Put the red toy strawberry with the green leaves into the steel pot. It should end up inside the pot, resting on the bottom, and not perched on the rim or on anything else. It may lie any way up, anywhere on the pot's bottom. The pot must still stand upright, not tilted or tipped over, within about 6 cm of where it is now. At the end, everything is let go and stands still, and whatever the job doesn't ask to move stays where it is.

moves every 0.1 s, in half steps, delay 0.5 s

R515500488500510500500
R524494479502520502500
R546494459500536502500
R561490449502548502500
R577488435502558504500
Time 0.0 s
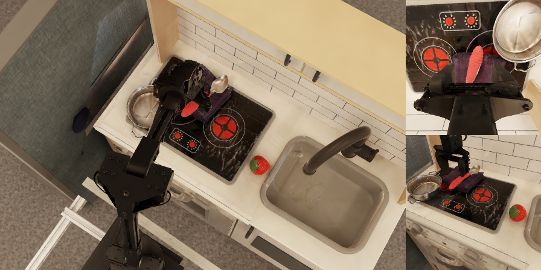C573 R494767347505600503418503557051

R587488426502566504500
R588492424502568504500
R583494427502566504500
R570500438502556502500
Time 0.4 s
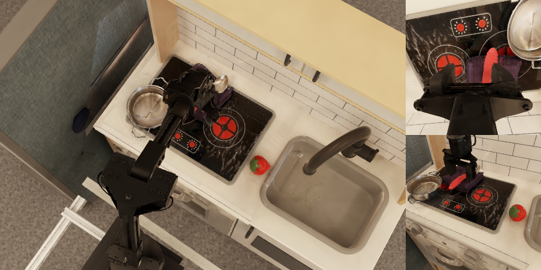C573 R501768341505600500429504570051

R557508450502546502500
R535512468500532504500
R520516482500522504500
R510508495502510502500
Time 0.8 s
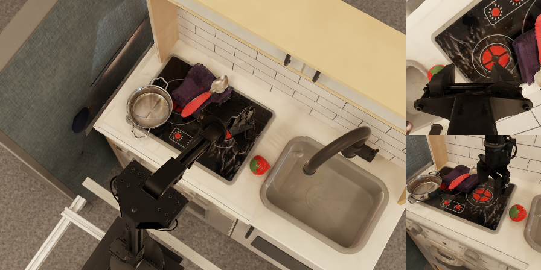C573 R519768324502600498471502596051

hold
R499496506
R497496506
R499496506
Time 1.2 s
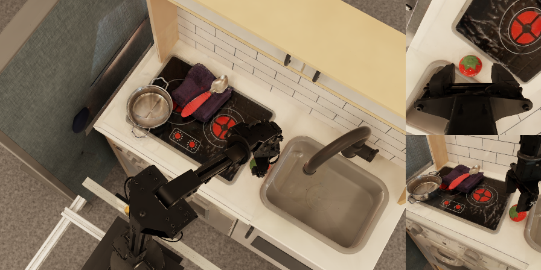C573 R528770316500600497495503600051

R498498504
R500496504
R498498504
hold
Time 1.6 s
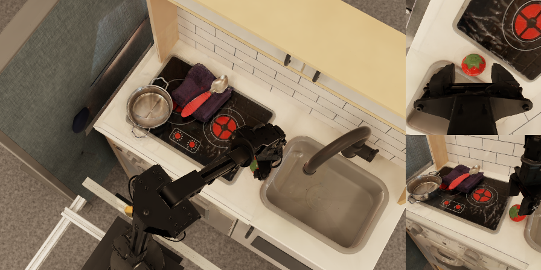C573 R528771315500600498496502600051

hold
R502512500
R506524499
R502532498
R498532496
R496528496
R498524496
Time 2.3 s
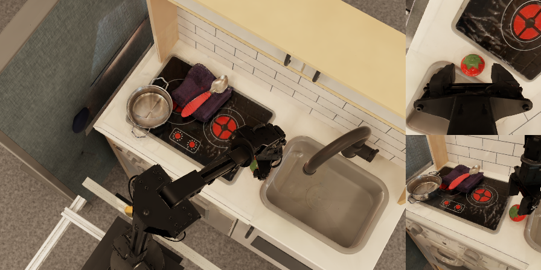C573 R528771316501600499497501600051

R496518496
R496516496
R498518496
R496520498
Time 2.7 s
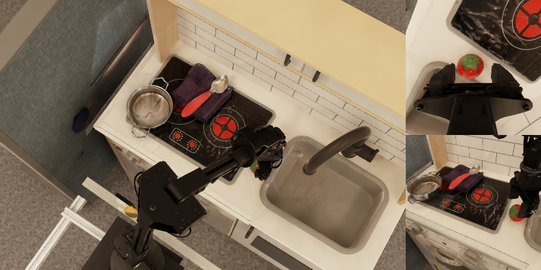C573 R529775317501600500497500600051

R496518496
R495512494498500502460
R496508496498500502460
R498506496498500502460
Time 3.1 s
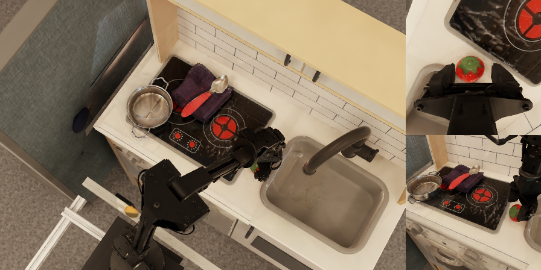C573 R529778317501600500497500600051

R496506498498500502461
R496506498498500502461
R498506496
R498504496
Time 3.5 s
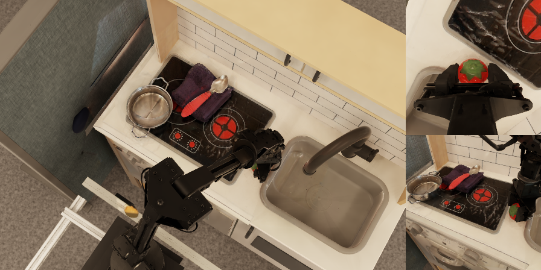C573 R529780316501600500497500600040

R498504498
hold
R498502498
R498502498
hold
R498480500
R498460498
R489426507
R486400516504500496490
R454410543507500491490
R414438564505500491490
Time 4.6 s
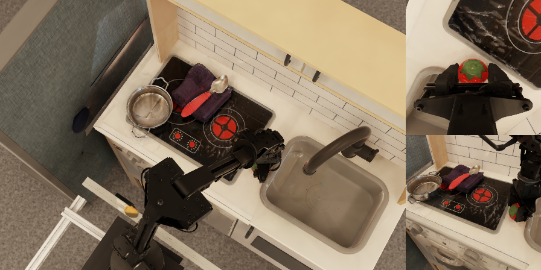C573 R529780316501600500497500600040

R389468572503494494490
R379486572504492496490
R381492567504492496490
R381492567504492498490
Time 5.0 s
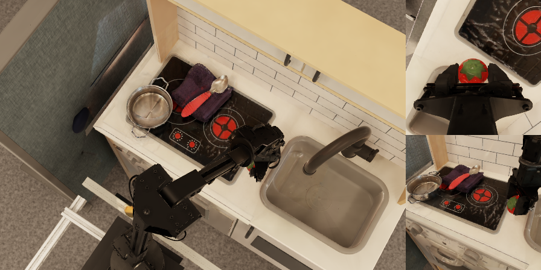C573 R524767317498600497501503600040

R385492569504494496490
R385494571504494498490
R400502561504492498490
R417510549504494498490
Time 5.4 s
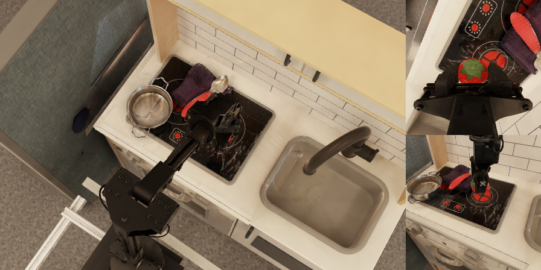C573 R502765331498600496501504600040

R445510534
R465510526
R484500518
R493492513
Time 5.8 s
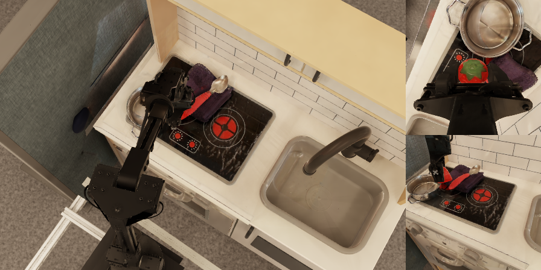C573 R481766343499600498500502600040

R499488510506500497490
R501488510506500497490
R499486510506498499490
R501490506
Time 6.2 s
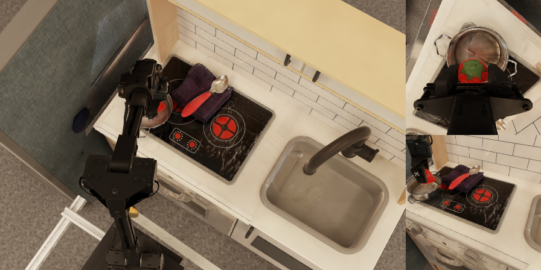C573 R473770346499600496498504600040

R500492504
hold
hold
R496514500
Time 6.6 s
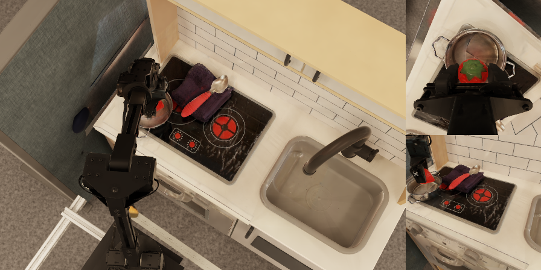C573 R472770347499600497499503600040

R496526498
R493532493
R495526490
R497526490
R499524494
R501526490
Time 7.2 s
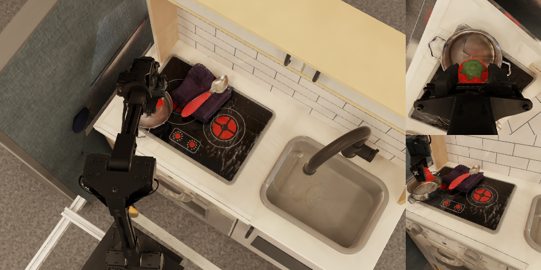C573 R472770349500600501498499600040

R501524490
R499524492
R499524492
R501518490
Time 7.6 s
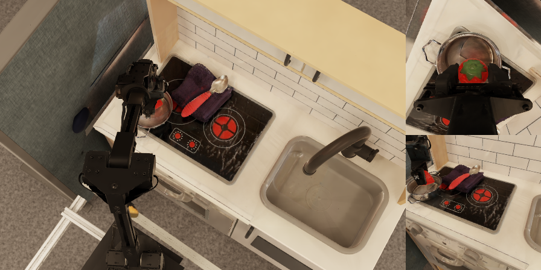C573 R471773349500600501497499600040

R499512492
R499508492
R499508492
R499508492
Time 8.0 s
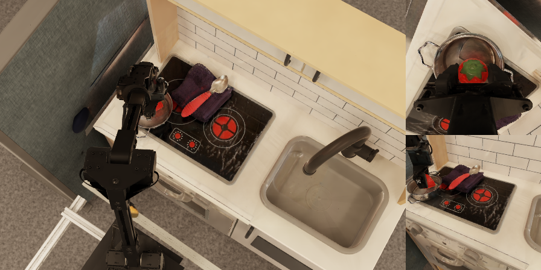C573 R471776349500600501497499600040

R499508494
R500506496
R500502496
hold
hold
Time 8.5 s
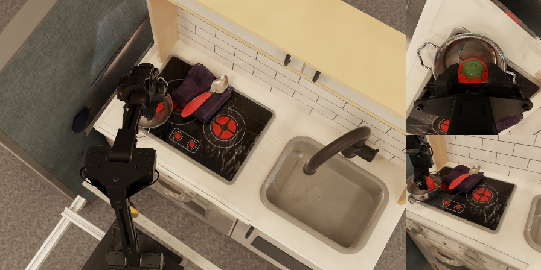C573 R471777348500600500497500600040

R500500500500500500514
R500500500500502500511
R500502498500500500510
hold
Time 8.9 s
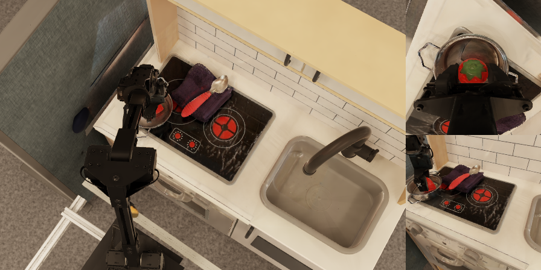C573 R471778348500600500498500600040

hold
hold
hold
R500484502
R500468502
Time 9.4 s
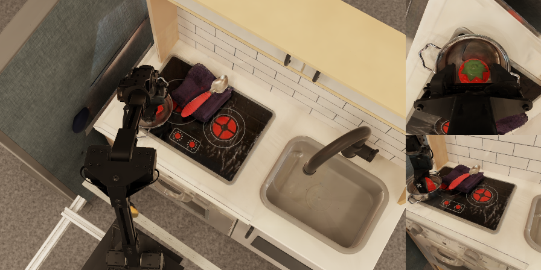C573 R471778348500600499498501600049

R500450502
R500432504
R501430508
R501436506
R500460504
R502482504
R502494502
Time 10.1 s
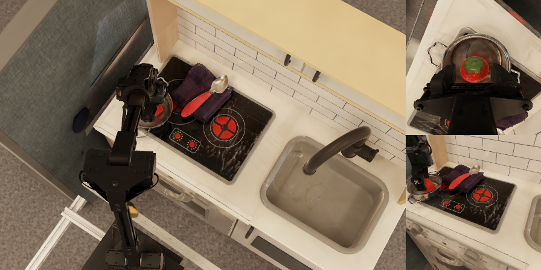C573 R471773347500600497498503600049

R502492502
R502494502
R502494502
R502494502
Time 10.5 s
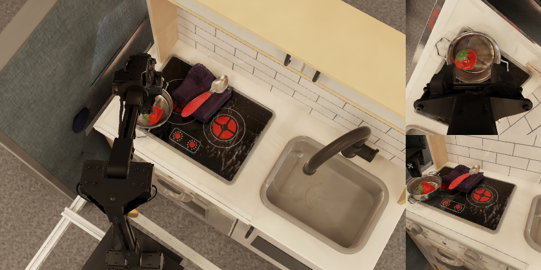C573 R471764347500600499498501600049

R502496502
R500498500
hold
hold
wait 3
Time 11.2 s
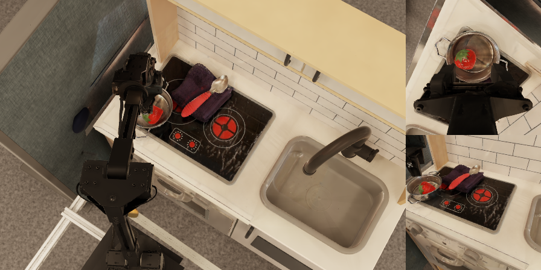C573 R471764348500600499498501600049

hold
hold
hold
hold
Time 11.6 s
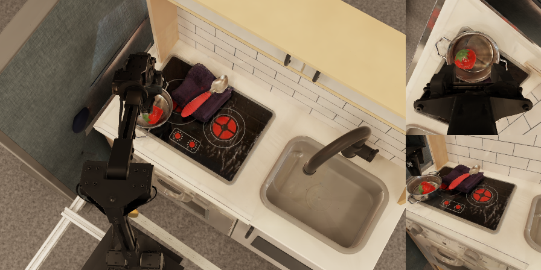C573 R471763348500600499498501600049

hold
hold
hold
hold
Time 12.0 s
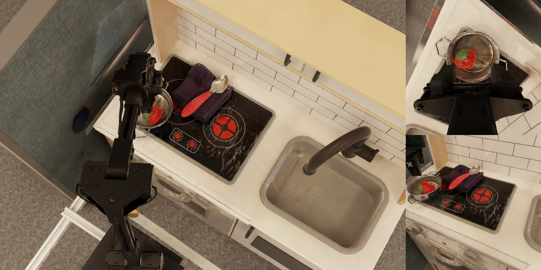C573 R471763348500600499498501600049

hold
